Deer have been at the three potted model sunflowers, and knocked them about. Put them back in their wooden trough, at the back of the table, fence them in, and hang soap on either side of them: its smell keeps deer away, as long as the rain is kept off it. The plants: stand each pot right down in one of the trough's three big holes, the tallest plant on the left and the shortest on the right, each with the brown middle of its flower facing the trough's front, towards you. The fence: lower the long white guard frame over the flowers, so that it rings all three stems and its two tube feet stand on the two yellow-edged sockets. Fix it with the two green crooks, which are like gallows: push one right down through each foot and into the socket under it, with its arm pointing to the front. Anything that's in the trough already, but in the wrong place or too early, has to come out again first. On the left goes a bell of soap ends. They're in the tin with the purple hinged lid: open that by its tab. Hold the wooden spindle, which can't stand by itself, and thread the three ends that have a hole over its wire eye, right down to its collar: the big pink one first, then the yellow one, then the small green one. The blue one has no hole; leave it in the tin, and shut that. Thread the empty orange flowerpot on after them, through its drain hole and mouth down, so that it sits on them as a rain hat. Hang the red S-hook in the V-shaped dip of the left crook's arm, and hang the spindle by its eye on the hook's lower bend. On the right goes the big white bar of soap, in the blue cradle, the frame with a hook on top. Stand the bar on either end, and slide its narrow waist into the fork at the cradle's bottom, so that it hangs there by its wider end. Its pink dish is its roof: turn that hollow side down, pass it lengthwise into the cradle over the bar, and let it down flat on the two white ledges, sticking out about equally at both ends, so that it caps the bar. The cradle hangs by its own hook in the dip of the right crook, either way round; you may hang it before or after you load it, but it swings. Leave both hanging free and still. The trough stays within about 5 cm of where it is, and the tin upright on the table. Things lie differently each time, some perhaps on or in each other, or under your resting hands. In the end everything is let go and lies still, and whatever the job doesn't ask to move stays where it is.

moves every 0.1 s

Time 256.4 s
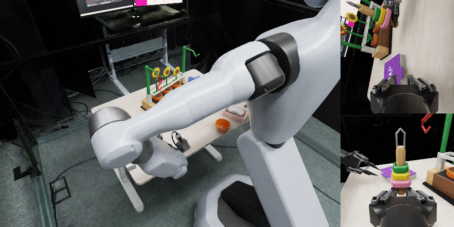C543 R504688455411534471470501595022e655632469 L479694424475549584545583466025e468581323

L510499502500501496540
L520499504501503492540
L530498506501504488540
L533498507501504486534
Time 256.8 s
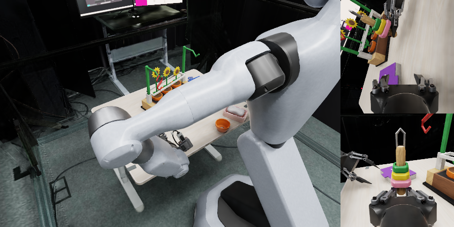C543 R504688455411534471470501595022e655632469 L489694425485551585554576464073e468581323

L524497507501503489523
L524498506501503489511
L530498507502504487500
L525498507501503490500
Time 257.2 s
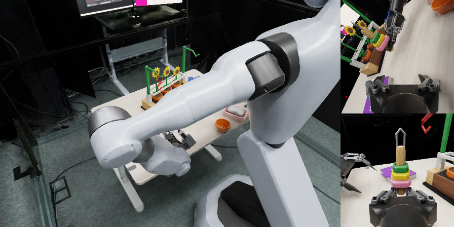C543 R504688455411534471470501595022e655632469 L500693427498551586564567462089e468581323

L526498507501503489500
L533497509502504486500
L527498507501504489500
L526499507501504489500e502507500
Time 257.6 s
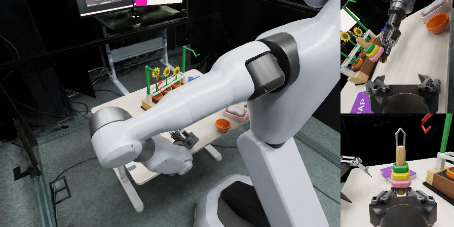C543 R504688455411534471470501595022e655632469 L512692430512548587573555459089e468583324

L531498508501504486500e502510501
L525498507501503489500
L525498507501503490500
L531499507501504487500
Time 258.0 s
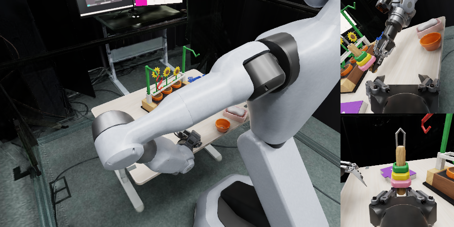C543 R504688455411534471470501595022e655632469 L524691432524544586580542456089e469586325

L526499507501503489500
L525500506501503489500
L533499506501504486500
L527500505501504489500
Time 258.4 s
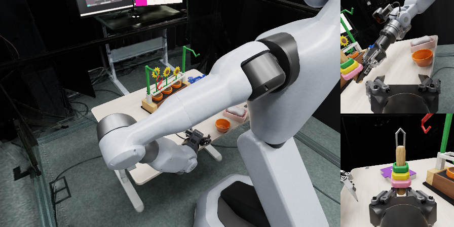C543 R504688455411534471470501595022e655632469 L535690434536537586584528453089e469592329

L526500505501504489500
L530500506501504487500e506520506
L527499505501503490500e506518503
L520499506501502491500
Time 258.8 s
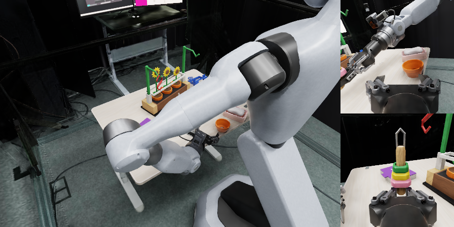C543 R504688455411534471470501595022e655632469 L546689436546529584585515449089e471598331

L521499506501503490500
L519499506501503492500
L515500504500502494500
L511501502500501496500
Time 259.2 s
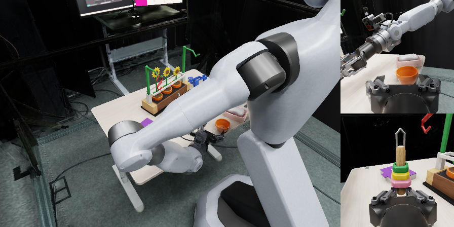C543 R504688455411534471470501595022e655632469 L553689438551523583584507446089e472603334

L510501501500501496500e505509498
L509500501500501496500e506508497
L507499504501501497500
L507499504501501497500
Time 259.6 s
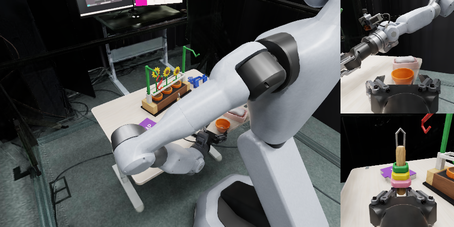C543 R504688455411534471470501595022e655632469 L556689438553521582583503445089e473605334

L507499503500501497500
L507499503500501497500
L505499503
L503500502e504505497
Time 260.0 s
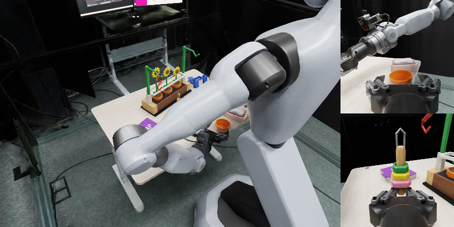C543 R504688455411534471470501595022e655632469 L559688438555519581583500444089e474607335

Le504503496
hold
hold
hold
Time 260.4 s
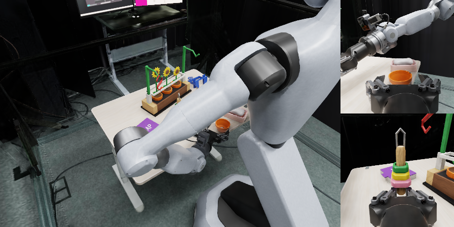C543 R504688455411534471470501595022e655632469 L559688438555518582583500444089e475607334

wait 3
L504508507
L508514513500499499500
L507513512
L504510510
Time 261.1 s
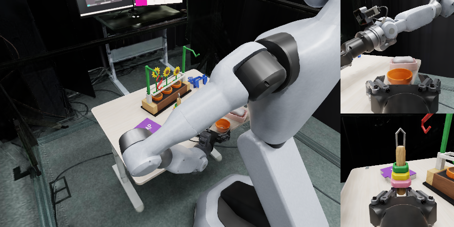C543 R504688455411534471470501595022e655632469 L562693442555518582583499444089e477613337

L503508511e509512500
L504505511e509512499
L503504508
L503503507
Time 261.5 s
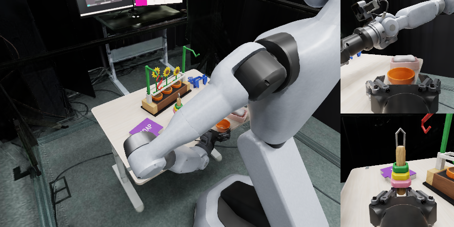C543 R504688455411534471470501595022e655632469 L564695446554518582583499445089e479616337

L504502506
L503501507
L503501507
L502500507e506506497
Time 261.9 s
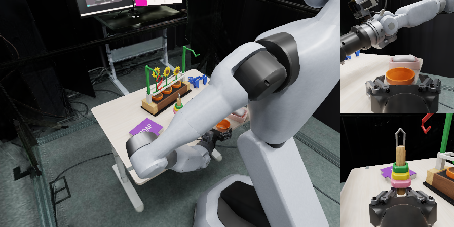C543 R504688455411534471470501595022e655632469 L566696448555518582583499445089e481618339

L500499504e505504495
hold
hold
hold
hold
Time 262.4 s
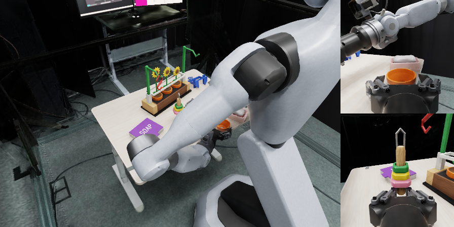C543 R504688455411534471470501595022e655632469 L566696449554518582583499445089e482619338

L500500500500500500460
L500500500500500500460
L500500500500500500460
L500500500500500500460
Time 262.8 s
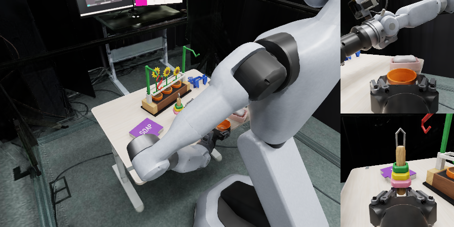C543 R504688455411534471470501595022e655632469 L566695449554518582583499445076e482619338

L500500500500500500460
L500500500500500500460
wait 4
R504487504500498500490 L500487500
R508475507500496501490 L500474500
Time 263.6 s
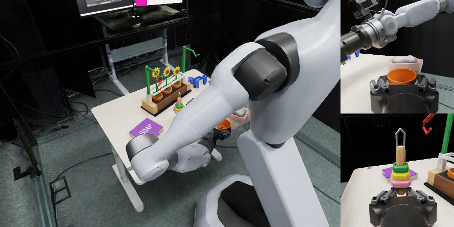C543 R505685455411534469467501595022e656631470 L566693448555519582583499445076e481618337

R510460515501494501490 L500465503504500503490
R513453515500493501490 L500463505507500506490
R511453516501494502490 L502475504508500507490e502496489
R510462513501494501490e508488508 L502487504509499508490e506503491
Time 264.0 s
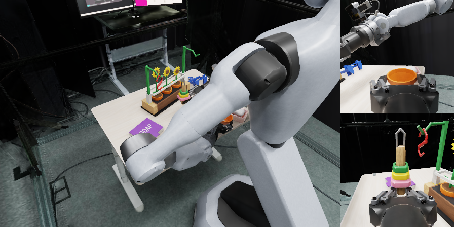C543 R510668461414533460458501591022e660623476 L566682449553516583582513445076e479614333

R509466510501494500490e505491506 L501495503508499509490
R508467512501496501490 L503494503510499511490
R509468512501496501490 L502492505513499513490
R505482507 L505494504512500513490
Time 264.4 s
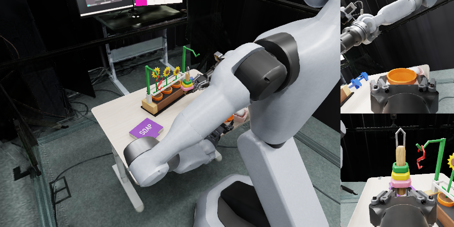C543 R514656464417533455452500588022e662619479 L567680450550512586578536449076e481616332

R501493504 L502495504512499513490
L502493504513499513490
L502494503512499514490
L500493503512499514490
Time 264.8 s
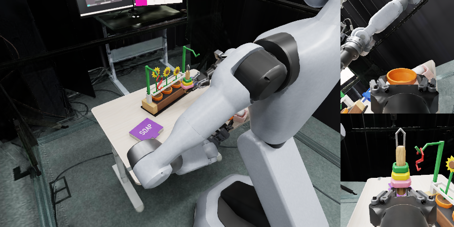C543 R514655465417533455452499588022e662619480 L568678451548506587570558457076e483618332

L500491503512499513490e507506495
L498490502512498514490e507504493
L496489501512498514490
L496487499512498514490
